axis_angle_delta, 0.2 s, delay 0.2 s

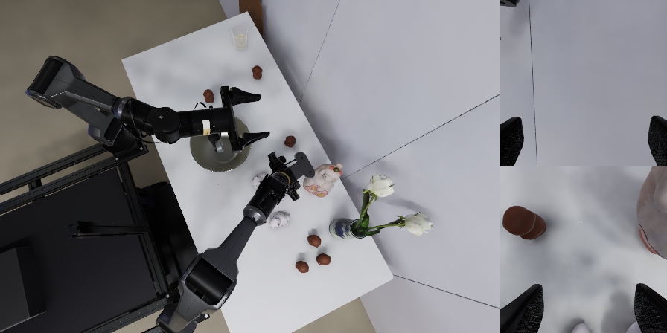R 469 -47 116, 45 24 -86, 10 -97 -22, 64. L 408 65 375, 95 -20 -23, 21 98 1, 88. Camera 279 -163 953, 10 21 -97, 91 -41 0

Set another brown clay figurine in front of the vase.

right position: 2.2 5.5 -2.6; rotation: -0.33 -0.53 0.78 18.3; gripper: 6.5
left position: 0.0 0.0 0.0; gripper: 8.8
